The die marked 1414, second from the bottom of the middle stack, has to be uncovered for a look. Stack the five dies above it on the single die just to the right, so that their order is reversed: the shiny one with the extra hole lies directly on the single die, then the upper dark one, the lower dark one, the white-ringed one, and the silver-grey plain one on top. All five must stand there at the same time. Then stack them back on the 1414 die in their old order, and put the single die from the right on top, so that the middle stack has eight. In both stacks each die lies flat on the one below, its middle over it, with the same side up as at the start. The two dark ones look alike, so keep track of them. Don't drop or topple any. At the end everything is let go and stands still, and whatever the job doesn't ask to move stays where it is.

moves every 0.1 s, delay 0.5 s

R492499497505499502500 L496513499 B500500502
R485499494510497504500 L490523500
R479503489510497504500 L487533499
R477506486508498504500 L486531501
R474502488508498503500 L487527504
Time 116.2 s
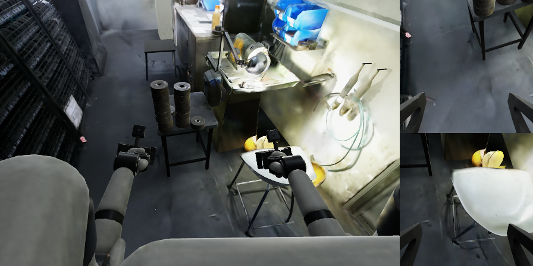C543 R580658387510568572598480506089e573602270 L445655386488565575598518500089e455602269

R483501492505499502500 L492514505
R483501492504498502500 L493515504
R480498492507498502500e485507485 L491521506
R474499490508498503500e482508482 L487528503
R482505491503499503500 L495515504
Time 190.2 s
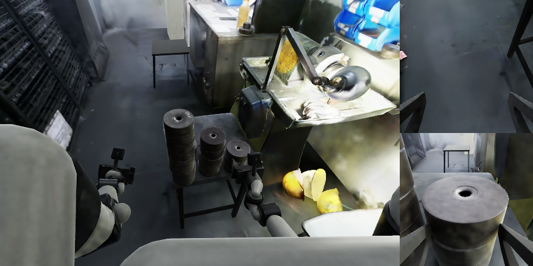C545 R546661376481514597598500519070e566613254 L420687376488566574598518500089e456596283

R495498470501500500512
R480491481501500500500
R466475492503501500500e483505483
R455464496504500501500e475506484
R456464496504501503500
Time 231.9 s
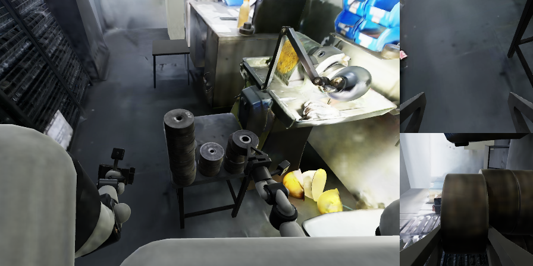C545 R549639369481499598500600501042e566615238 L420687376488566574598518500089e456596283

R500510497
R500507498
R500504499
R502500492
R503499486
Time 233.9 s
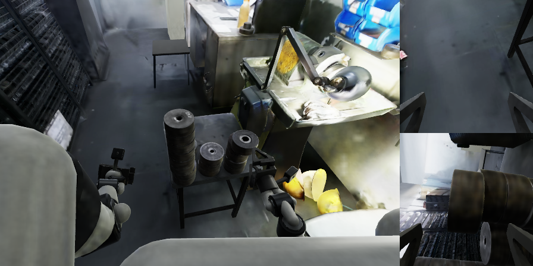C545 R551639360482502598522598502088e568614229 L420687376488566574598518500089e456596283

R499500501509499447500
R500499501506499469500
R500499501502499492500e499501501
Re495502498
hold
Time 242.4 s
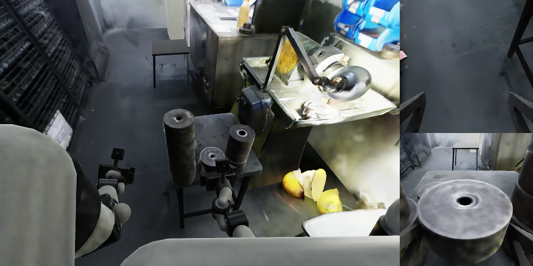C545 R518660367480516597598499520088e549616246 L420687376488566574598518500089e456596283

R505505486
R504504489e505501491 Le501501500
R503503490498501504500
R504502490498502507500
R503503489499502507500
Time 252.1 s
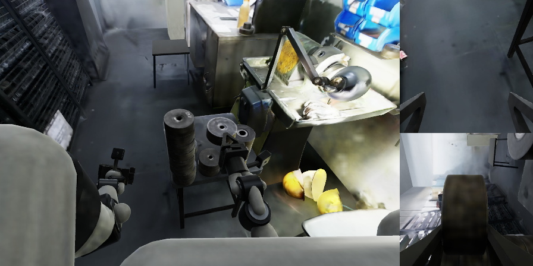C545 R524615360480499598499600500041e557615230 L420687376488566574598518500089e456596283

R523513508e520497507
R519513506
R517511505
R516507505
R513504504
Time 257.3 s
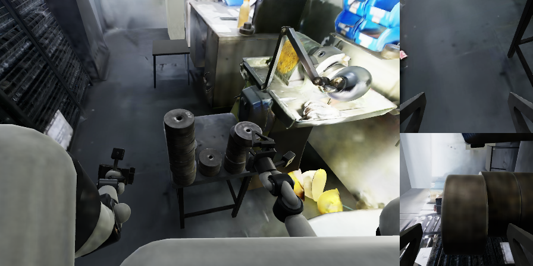C545 R549629370481499598500600501088e571614238 L420687376488566574598518500089e456596283

R501500492
R501500491
R501500491
R502500491
R502500493
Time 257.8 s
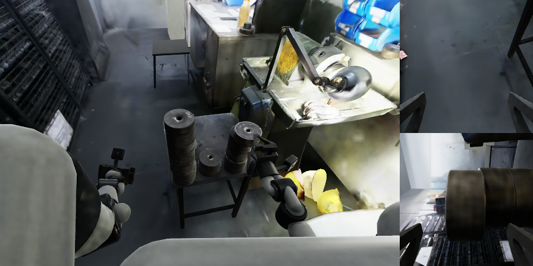C545 R550629365481500598500600500088e571614233 L420687376488566574598518500089e456596283

R501501496503500478500
R501501499507500455500
R500499500510500446500
R500497501510499447500
R501498501510500447500
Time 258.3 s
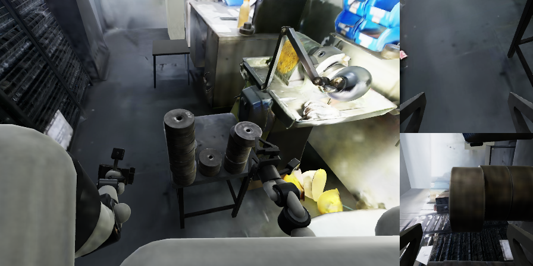C545 R550628362481500598500600500088e572613230 L420687376488566574598518500089e456596283

R501501501509500447500e510497506
R500500501509500447500e506498505
R500499501509500448500
R501500501505500469500
R500500501501499491500e499501500
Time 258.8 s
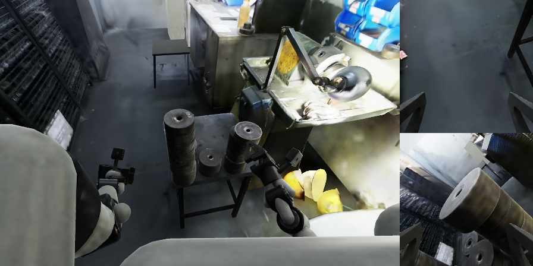C545 R551628360481500598571569514088e579611231 L420687376488566574598518500089e456596283

Re495503498
hold
R498501500
R498501500
hold
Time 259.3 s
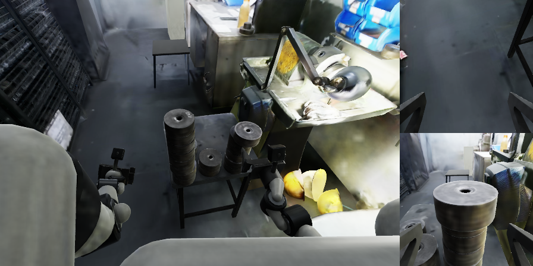C545 R550628360481500598598500519088e583609234 L420687376488566574598518500089e456596283

hold
hold
hold
R498500506501500500481
R496500513501500500481
R497500516500500500490e483509509
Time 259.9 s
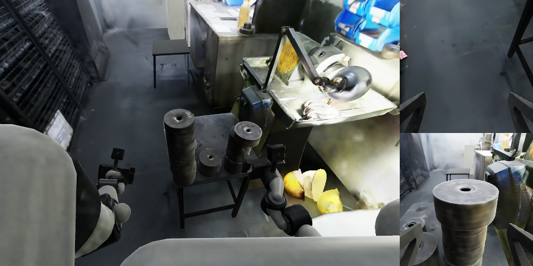C545 R550628361481500598598500519088e583609234 L420687376488566574598518500089e456596283

R497495516e481509507
R499497512
R500500509
R499500509
R499499510e488505505
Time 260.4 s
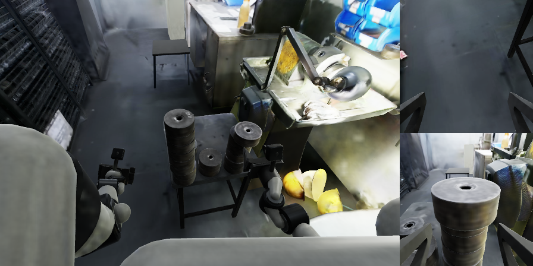C545 R549629363480501598598500520068e581610235 L420687376488566574598518500089e456596283

R498498512e485506507
R497500513
R497500517
R496499520
R495498519
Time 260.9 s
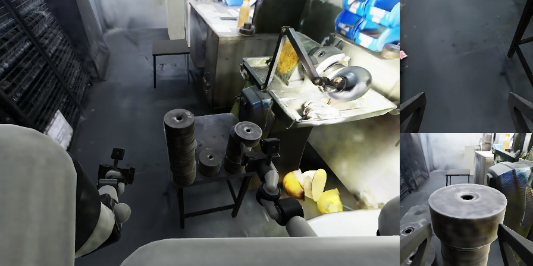C545 R548628368480500598598500520069e575612238 L420687376488566574598518500089e456596283

R496498516
R497498510e492502508
R498498505e493502503
R499498496501499500520
R501498489501499500520
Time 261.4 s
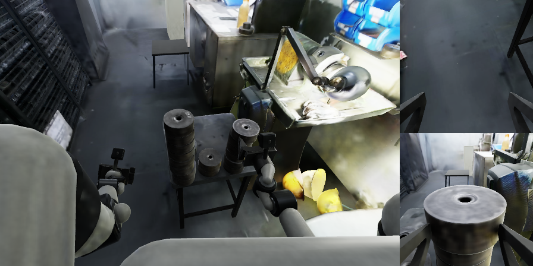C545 R547628374481500598598500519070e571614243 L420687376488566574598518500089e456596283

R502500485500500500512
R502502485
R504503488
R504501491
R504500492
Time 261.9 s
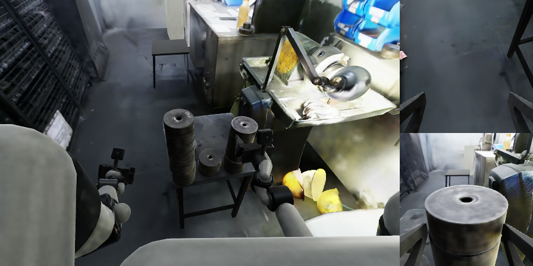C545 R546628376480500598598500520083e569614245 L420687376488566574598518500089e456596283

R504500492e497501490
R505501492e497501490
R503501493
R500499496
R500499499
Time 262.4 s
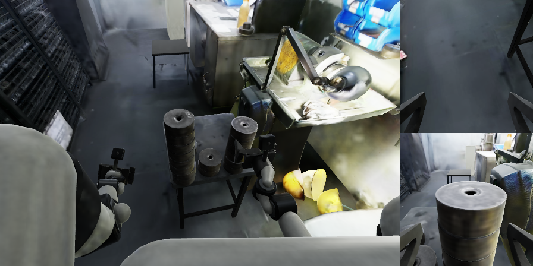C545 R546628371480500598598500520088e569614239 L420687376488566574598518500089e456596283

hold
hold
R500500510
R499500521
R498499528
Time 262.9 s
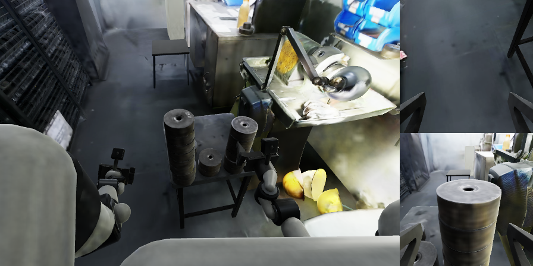C545 R547628368480500598598500520088e569614237 L420687376488566574598518500089e456596283

R498495529
R497496523
R497497517
R497498510
R498498508
R500498506
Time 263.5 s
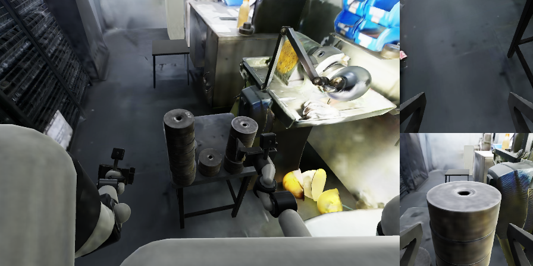C545 R548629374481500598598500519088e568614242 L420687376488566574598518500089e456596283

R501498505
R500498503500500499483
R500498503500500499483
R501497503500500499484
R501498503500500499484
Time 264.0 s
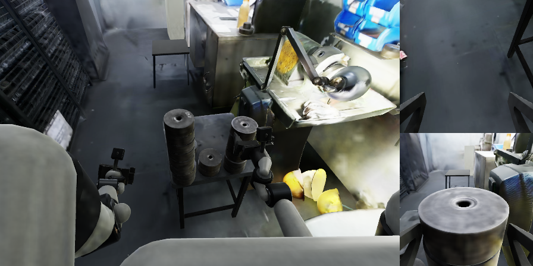C545 R547628380480500598598500520089e566614248 L420687376488566574598518500089e456596283

R501498498500500500484
R502497492
R502500485
R503497480
R503497480
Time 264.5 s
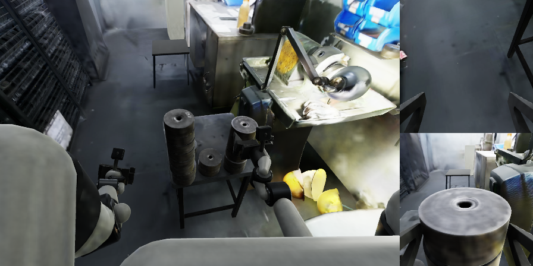C545 R546629380480500598598500520088e567614248 L420687376488566574598518500089e456596283

R503497482
R503497487
R503497490
R502497494502501501514
R502496496502501501505
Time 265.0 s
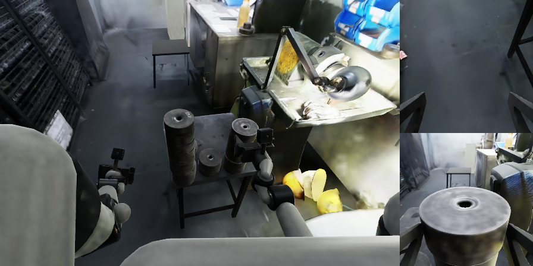C545 R547628376479502598598500521086e568614245 L420687376488566574598518500089e456596283

R503498491
R504503486
R505507484
R503506489
R503503492499501504500
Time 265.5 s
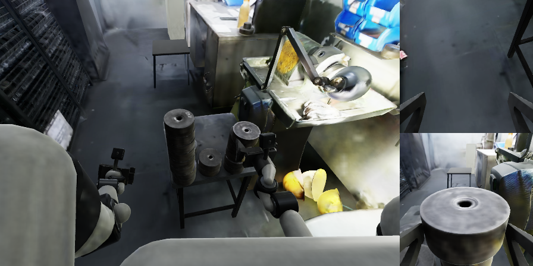C545 R547628372479501598598500521086e569614240 L420687376488566574598518500089e456596283

R503502491499501507500
R503504490498500508500
R502505489498500508500
R502503490498500508500
R501504492498500506500
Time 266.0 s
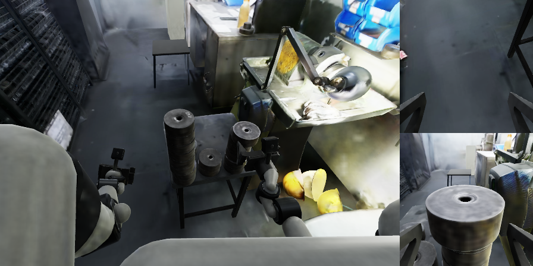C545 R548628368480500598598500520088e569614236 L420687376488566574598518500089e456596283

R500504495495500523500
R499503497493499542500
R500501497492500549500
R500501497492501549500
R500500498492501550500e467504499
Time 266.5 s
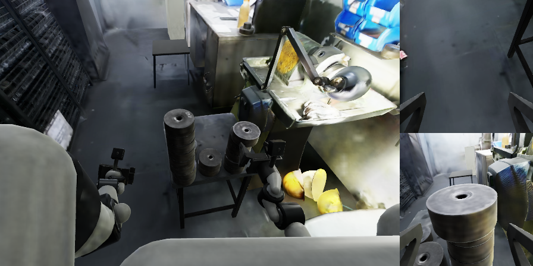C545 R549627365481499598597512519088e568614232 L420687376488566574598518500089e456596283

R500501498492500550500
R501500498492501549500
R502502498494501529500e485501502 Le501501500
R501503498494501530500
R501504498495501521500
